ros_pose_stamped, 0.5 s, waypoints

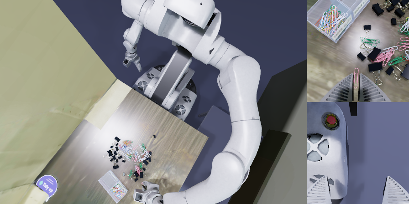R -17 -331 -233, 9 0 -100, 1 -100 0, 119. L 628 229 35, 15 -25 -96, -92 -38 -5, 12. Base. Camera 343 104 1047, -15 -10 -98, -55 83 0
right_pose: {position: {x: -0.0170, y: -0.3312, z: -0.2326}, orientation: {x: -0.999, y: -0.003, z: -0.047, w: 0.000}}
right_gripper: {position: 0.1191}
left_pose: {position: {x: 0.6278, y: 0.2292, z: 0.0349}, orientation: {x: 0.820, y: -0.552, z: 0.135, w: 0.063}}
left_gripper: {position: 0.0115}
base: {forward: 0.0000, left: 0.0000, turn_left: 0.000}

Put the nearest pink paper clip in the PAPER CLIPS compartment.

right_pose: {position: {x: -0.0171, y: -0.3315, z: -0.2329}, orientation: {x: -0.999, y: -0.003, z: -0.046, w: -0.001}}
left_pose: {position: {x: 0.6283, y: 0.2297, z: 0.0317}, orientation: {x: 0.797, y: -0.584, z: 0.125, w: 0.094}}
left_gripper: {position: 0.0130}
base: {forward: -0.0001, left: 0.0000, turn_left: -0.002}
